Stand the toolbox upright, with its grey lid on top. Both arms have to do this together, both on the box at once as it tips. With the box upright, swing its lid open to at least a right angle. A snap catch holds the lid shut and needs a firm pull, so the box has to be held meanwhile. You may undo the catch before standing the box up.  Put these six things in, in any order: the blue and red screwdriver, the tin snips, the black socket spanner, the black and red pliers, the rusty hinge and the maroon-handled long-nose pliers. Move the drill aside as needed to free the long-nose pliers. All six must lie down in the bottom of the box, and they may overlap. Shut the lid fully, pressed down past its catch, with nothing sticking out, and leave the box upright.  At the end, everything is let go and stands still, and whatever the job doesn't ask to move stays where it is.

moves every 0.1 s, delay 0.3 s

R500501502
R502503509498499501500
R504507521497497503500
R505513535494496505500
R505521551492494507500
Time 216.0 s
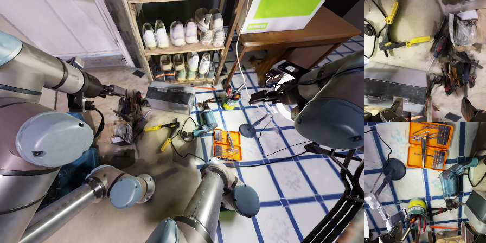C562 R581593319500589546400498504087 L422590327502587548400501502088

R502532566489493508500
R497544580487491508500
R489559592485490508500
R478574601484489508500
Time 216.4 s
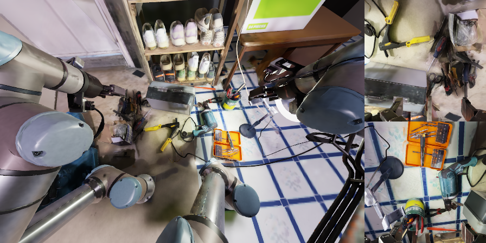C562 R582596326495591542400495501087 L422590327502587548400501502088

R479562580487491506500
R469573582486491505500
R459585581485491504500
R465570564488493503500
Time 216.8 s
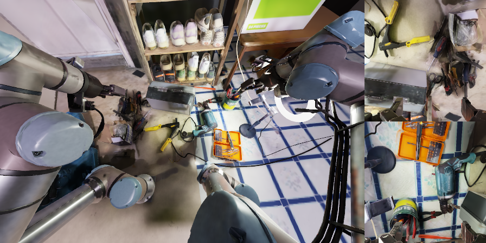C562 R580608347486594530401487494087 L422590327502587548400501502088

R455583566487492502500
R446593563486492502500
R455576549489493501500
R448585547489493501500
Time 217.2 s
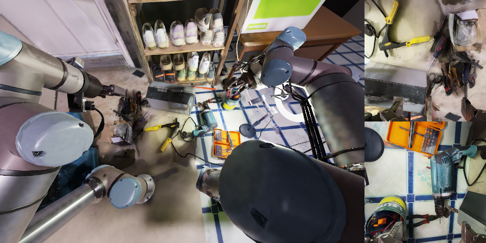C562 R572625365481596518402483489087 L422590327502587548400501502088

R445588542489493500500
R443589537489493499500
R446583531490494499500
R457566522492495499500
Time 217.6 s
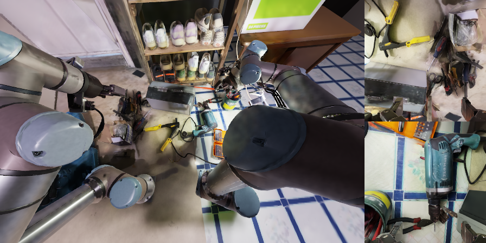C562 R560645378479597507403480485087 L422590327502587548400501502088

R470545514495497499500
R482527508497498500500
R491514504
R495507502
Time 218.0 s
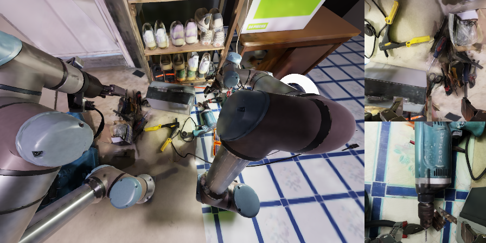C562 R548664386479598498404479481087 L422590327502587548400501502088

R498503501
R499502501
hold
hold
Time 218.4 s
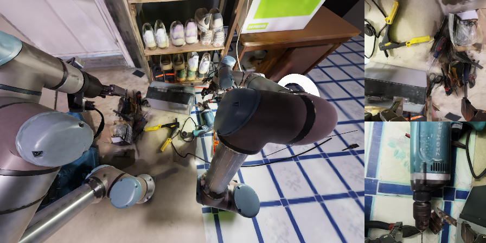C562 R545669387480598496404479481087 L422590327502587548400501502088

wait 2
L507504504499503500500
L529515516497510500500
L561534531493522501500
L601557544489535501500
L590552538490531501500
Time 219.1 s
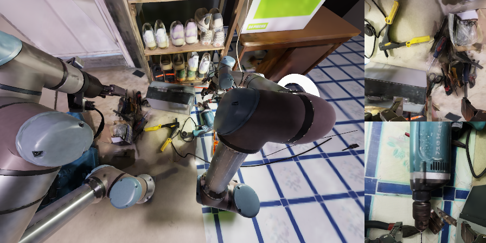C562 R545669388479598496404479480087 L423590327502588548400501503088

L619571538487540501500
L591556526490531501500
L621578522488540500500
L594562513491531500500
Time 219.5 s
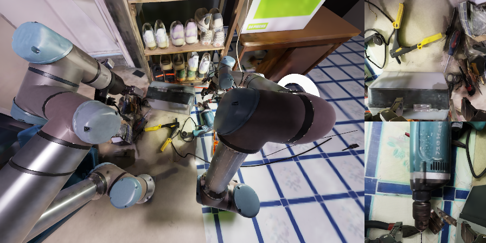C562 R545669388479598496404479480087 L441600336511591540403501525088

L623585504488542499500
L595567499491532499500
L620590486488542499500
L592570486491532499500
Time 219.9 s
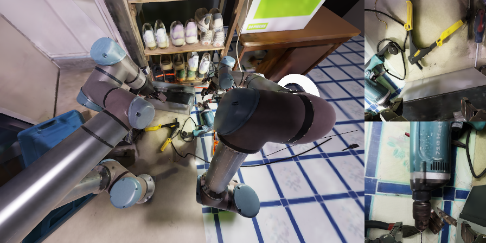C562 R545669388479598496404479480087 L466616342521594527415504552088

L610590471488540498500
L583570474491530498500
L594585460489536497500
L594590450489537497500
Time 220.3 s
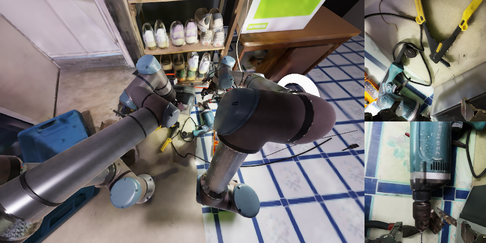C562 R545669388479598496404479480087 L492634341528595511434510575088

L574573457491530497500
L566570454492528497500
L549554462493522497500
L533538472495515498500
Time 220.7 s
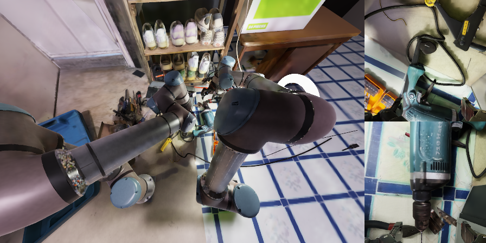C562 R545669388479598496404479480087 L514654333531595494459519589088

L520524482497510499500
L511513490498505499500
L505507495
L503503497
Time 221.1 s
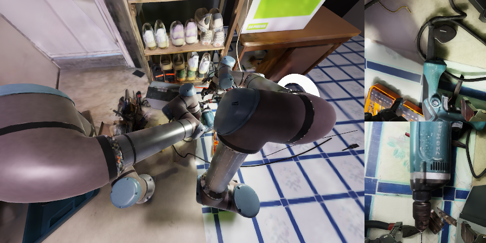C562 R545669388479598496404479480087 L527668324531594483477525594088

L501502499
hold
hold
hold
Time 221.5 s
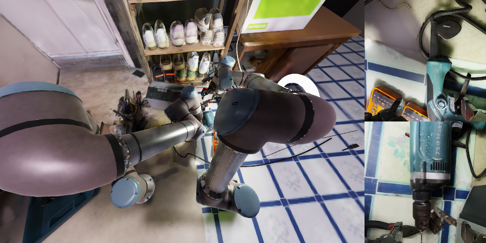C562 R545669388479598496404479480087 L529670322531593481480526595088

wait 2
R499506499500500500482 L500505499500500501488
R499511498500500500482 L500511499500500501488
R499517498500499500482 L500517498500500501488
R499521497 L500521497
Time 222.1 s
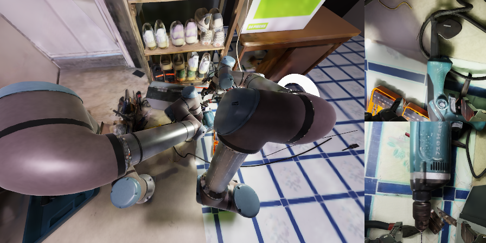C562 R545669388479598496404479480087 L529670322531593480480526594088

R499524497500499500488 L500524497
R499523497 L500522497
R499524498 L500523497
R499525498 L500522498501499500500
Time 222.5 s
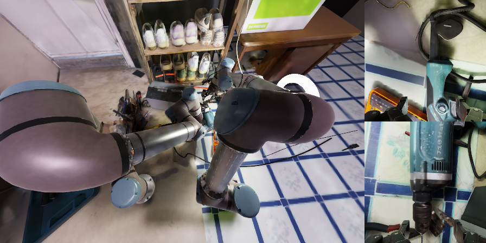C562 R545672387479598496404479480069 L529673322530593480480526594076

R499526499 L500523498
R499524499 L500521499
R499524499 L501522499
R499525499 L501522500
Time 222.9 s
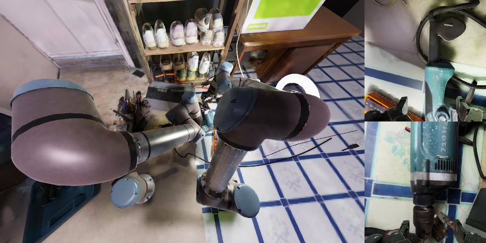C562 R544678387479598496404479480069 L529679321530593481480526594076

R499525499 L501523500
R499521500 L500518500
R500517500 L500516500
R500515500 L500513500
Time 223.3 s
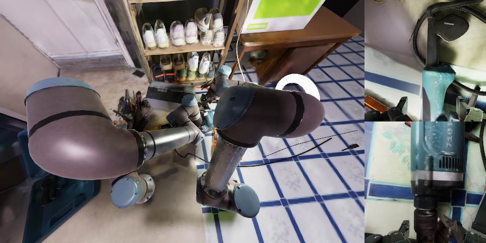C562 R544683386479598496404479480069 L529684321530593481479526594076

R500512500 L500510500
R500510500 L500508500
R500508500 L500506500
R500506500 L500504500
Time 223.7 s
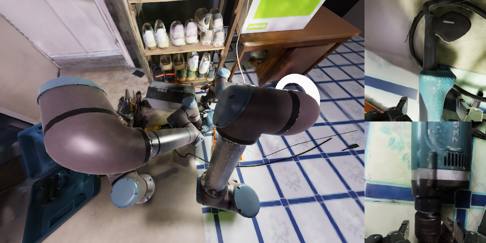C562 R544687386479598496404479480069 L529688321530593481479526594076

R500504500499500500460 L500503500500500500460
R500503499499500500460 L500502500500500500460
R500503499500500500460 L500501500500500500460
hold
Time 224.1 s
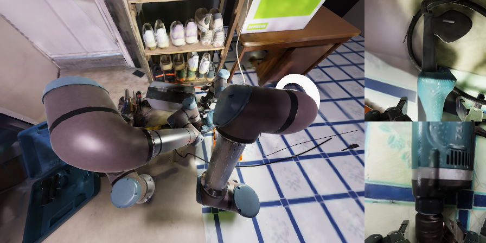C562 R544689386479598496404479480069 L529690321530593481479526594076

R500501500500500500460 L500500500500500500460
R500501500500500500460 L500500499499500500460
R499501500500500500460 L500500499499500500460
R499498499500500500460 L500500499499500500460
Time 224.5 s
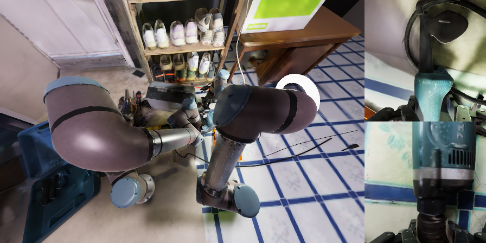C562 R544689386480598496404479480044 L529690321531593482479525594051

R499498499500500500460
R499498499
R500498499
R500498499
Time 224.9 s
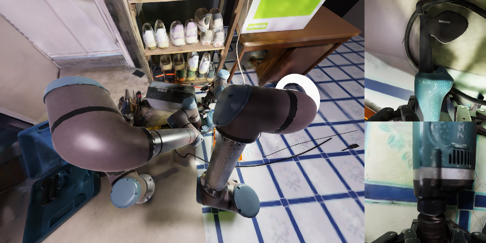C562 R544689386480598496404479480041 L529690321531593481479526594051

R500498499
R500492499 L500494499
R500486499 L500488499
R500480499 L500482500
R500477501 L501478501
R500474502 L502474502
R500474502 L502473502
R500473502 L502472502
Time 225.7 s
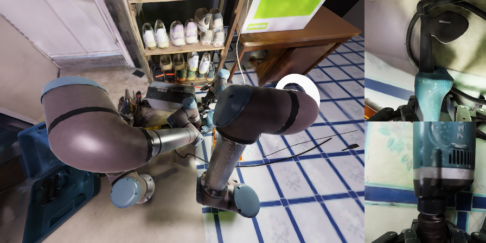C562 R544687385479598495404479480041 L529689320530593480479527594051

R500474502 L502473502
R500479502 L502479502
R500485502 L502485502
R500490502 L502490502
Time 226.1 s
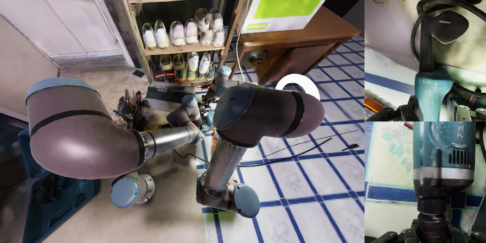C562 R544682385479598495404479480041 L529683320530593480479527594051

R500493502 L502493502
R500495502 L502495502
R500497502 L502496502
R500498502 L502498502
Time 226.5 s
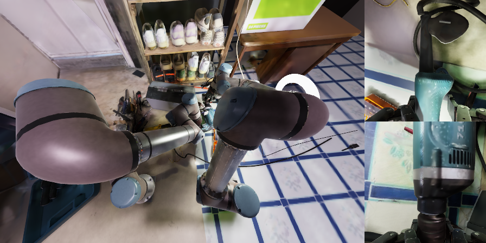C562 R544679385479598495404479480041 L529680320530593480479527594051

hold
hold
hold
hold
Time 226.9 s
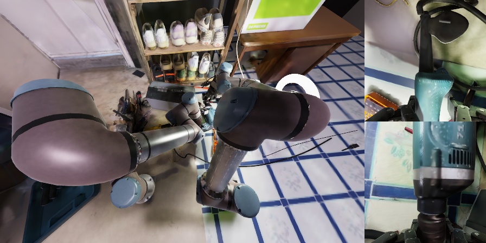C562 R544677386480598496404479480041 L529679321530593481479526594051

hold
R499496499 L499496499
R499490498 L497490499
R498484497 L496484498500501500490
R498480497499501500490 L495480498
R498478497 L495479498
R498478497 L494478498500502500490
R498478497500501500490 L494478498
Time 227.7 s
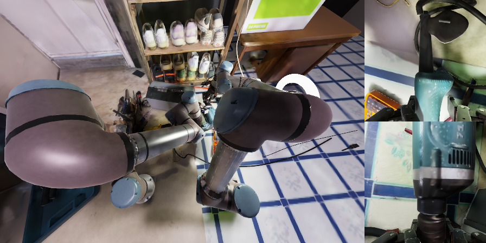C562 R544675386480598496404479480041 L529676321531593481480526594051

R497480495500503500490 L491480497500503500490
R495481494500504500490 L488482496500504500490
R494483493500504500490 L485483496500504501490
R493484492500505500490 L483485495500505501490
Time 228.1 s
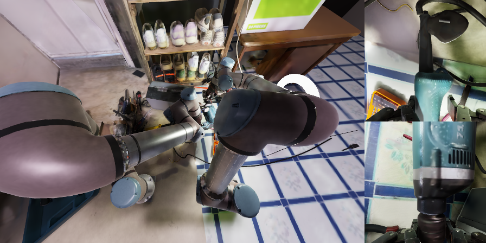C562 R544669386480598496404479481041 L528671320531593481481526595051

R493486491499505500490 L481485495499505501490
R493486491499505500490 L481486495499505500490
R494489492499505500490 L483489495499505500490
R493493491499505500490 L482493495499505500490
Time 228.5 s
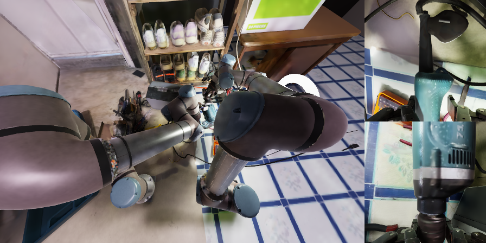C562 R543665384480598497403480484041 L525666320530593480484525595051

R492496490500505500490 L480496495500506500490
R491499489500506500490 L478499494500506500490
R490501488500506501490 L476501493500507501490
R490502487500507501490 L475502493500507501490
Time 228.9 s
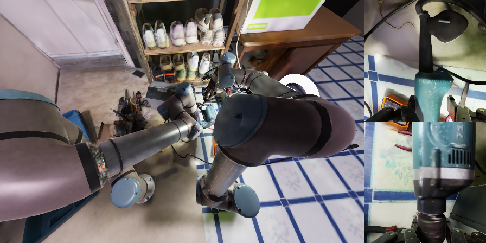C562 R541661383480598498403480488041 L521663319529593479488526596051

R490502487499507501490 L474503493499507501490
R490502487499507500490 L474503494499507500490
R489502487499507500490 L474503494499507500490
R489502487499507500490 L474503493499507500490
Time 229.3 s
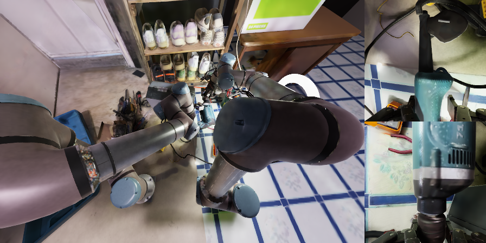C562 R539661380479598499402479493041 L516662318528593477493525596051

R489502486499507500490 L474503493499507500490
R489503486500507500490 L474503493499507501490
R489503486500507500490 L474503493500507501490
R489503486500507500490 L474503493500507501490
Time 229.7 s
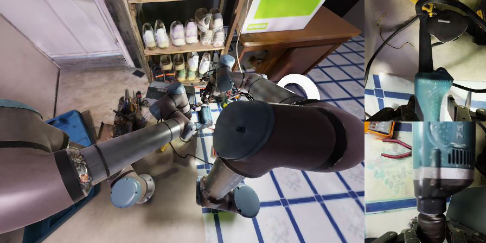C562 R537661378479598500402479499041 L510662317527593476499526597051

R489502486500507500490 L474503493500507501490
R490502483499507500490 L475503490499507500490
R491502480499506500490 L477503488499506500490
R491502478499506501490 L478503485499506500490
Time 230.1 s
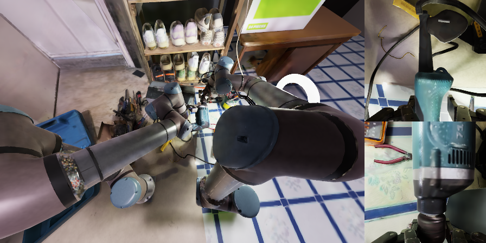C562 R535661375480598501402480504041 L504662315525593474504525597051

R492503476499506501490 L479503483499506500490
R492503475500506501490 L479504482499506501490
R492503475500506500490 L479504482499506501490
R493502478500505500490 L482504484499505501490
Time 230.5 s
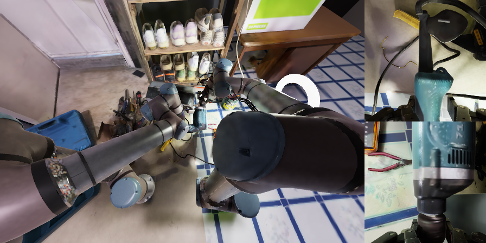C562 R533661371480598502403480510042 L499662313524593473510525596051

R494502478500504500490 L486504482499504501490
R497502477 L490503480
R498502476 L494503478
R500502475 L496503476
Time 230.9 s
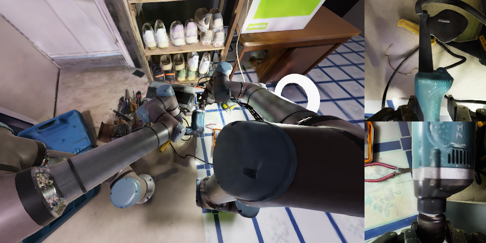C562 R531661365480598503403479514042 L494662309522593472514525596051

R501502474 L497503475
R501502474 L498503475500501500490
R501502473499501500490 L498503474
R501503477 L498504478
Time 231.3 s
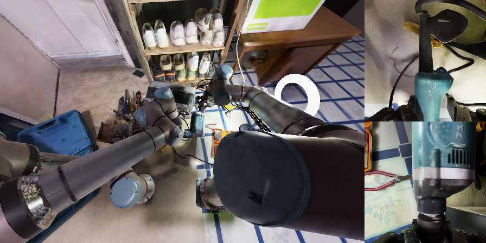C562 R530661360480598504404479516042 L493662305522593471516526595051

R502503477 L498503478499501501490
R502503477 L499503478
R502503476 L499503477499502501490
R502503474499501500490 L499503475
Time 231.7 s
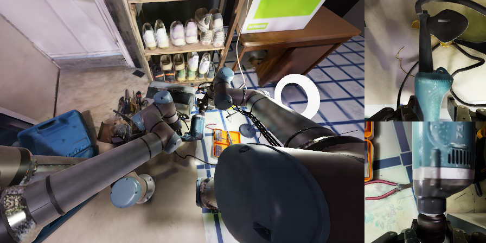C562 R531660354480598504404479517042 L493662299522593472516525595051

R502503474 L498503475
R501503473 L498503474
R501502473500501500490 L498503475
R501502477 L499503478
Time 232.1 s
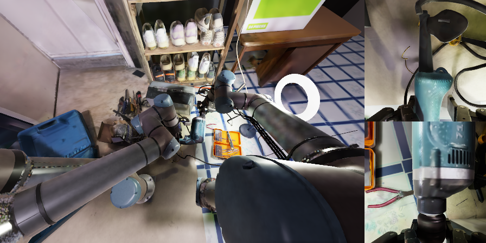C562 R531661349480598504404479518042 L493662294521593471517526595051

R501502477 L499503478
R501503477 L499503478500501500490
R501503476499501500490 L499503477
R502503475 L499503476
